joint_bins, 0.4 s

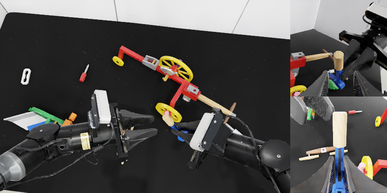R joints 17 75 -43 73 41 -101, 269 -72 179, 34 80 -50, 93 -38 3, 10. L joints -29 83 -40 65 -52 -62, 263 -2 212, 28 -95 -12, -89 -31 32, 30. Camera 103 -8 800, 36 3 -93, 9 -100 0

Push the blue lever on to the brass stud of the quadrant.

128 129 128 128 128 129 0 128 128 128 128 128 128 77
